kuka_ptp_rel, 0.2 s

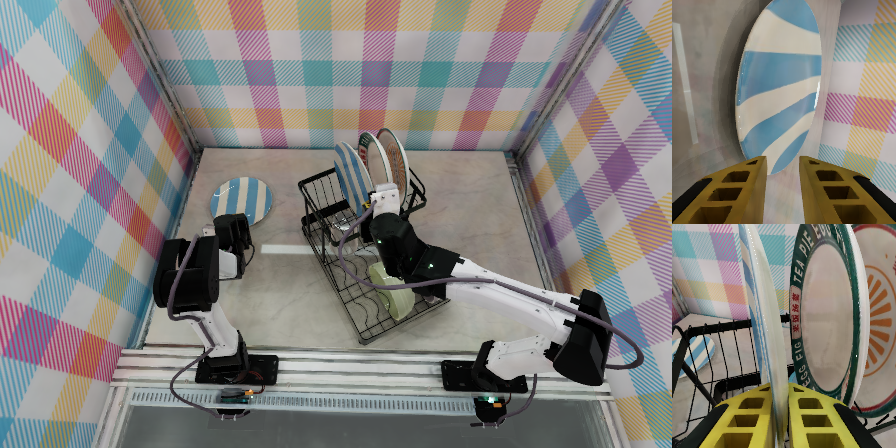R joints 59 79 64 -7 44 14, 309 -20 310, 94 21 -28, 23 -97 3, 5. L joints 7 101 29 42 -1 -90, 412 359 54, 86 13 -50, 49 7 87, 20. Camera -148 49 962, 53 2 -85, 3 -100 -1

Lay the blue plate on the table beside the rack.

R: PTP_REL {A1 0.38, A2 -1.28, A3 3.39, A4 0.81, A5 1.09, A6 -1.65}
R: GRIP(0.0)
L: PTP_REL {A1 -0.09, A2 -8.58, A3 -2.20, A4 -6.79, A5 -0.07, A6 -0.06}
